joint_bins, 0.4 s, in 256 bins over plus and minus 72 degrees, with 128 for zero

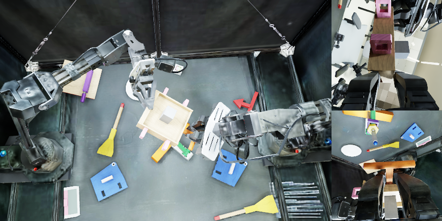R joints 8 -16 9 -13 66 -139, -8 -74 317, 12 53 -84, -88 44 15, 13. L joints 35 23 -19 -83 107 -12, 59 33 367, -96 -27 -8, 0 -30 95, 19. Camera -160 -4 981, 32 -1 -95, -7 -100 -1

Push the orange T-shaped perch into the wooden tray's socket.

131 125 131 126 128 131 0 128 128 128 128 128 128 0
